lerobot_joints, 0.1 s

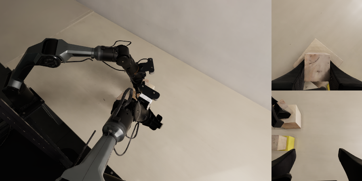R joints 25 68 -41 -13 40 26, 268 -229 178, 51 4 -86, 7 -100 0, 92. L joints -43 137 -118 -4 53 4, 409 -94 96, 28 -28 -92, -71 -71 1, 38. Camera -21 -427 837, 43 38 -82, 67 -75 0
{"right_j1.pos": 25.0, "right_j2.pos": 68.0, "right_j3.pos": -40.7, "right_j4.pos": -13.5, "right_j5.pos": 39.9, "right_j6.pos": 26.3, "right_grip.pos": 92, "left_j1.pos": -42.7, "left_j2.pos": 136.6, "left_j3.pos": -117.8, "left_j4.pos": -3.9, "left_j5.pos": 53.2, "left_j6.pos": 3.6, "left_grip.pos": 38}

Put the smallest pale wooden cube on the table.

{"right_j1.pos": 25.0, "right_j2.pos": 68.0, "right_j3.pos": -40.7, "right_j4.pos": -13.5, "right_j5.pos": 39.9, "right_j6.pos": 26.3, "right_grip.pos": 92, "left_j1.pos": -42.6, "left_j2.pos": 136.2, "left_j3.pos": -117.3, "left_j4.pos": -4.0, "left_j5.pos": 51.7, "left_j6.pos": 3.7, "left_grip.pos": 0}
